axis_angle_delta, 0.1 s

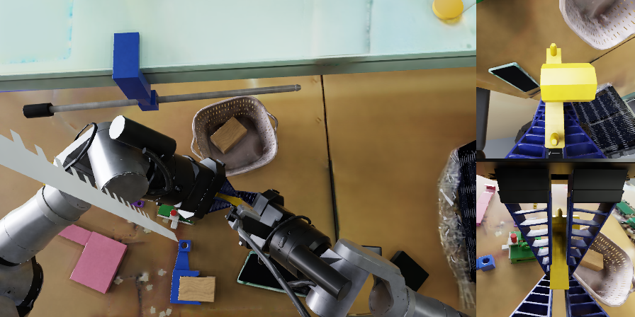R 356 14 168, 54 67 -51, 84 -47 26, 16. L 346 14 201, -7 -57 -82, 84 -47 26, 16. Camera 253 2 924, 24 0 -97, 0 -100 0

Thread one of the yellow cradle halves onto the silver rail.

right position: 0.0 -0.1 -0.2; rotation: -0.63 0.78 0.05 0.1; gripper: 0.0
left position: 0.0 0.0 0.1; rotation: -0.89 -0.44 0.05 0.7; gripper: 3.3
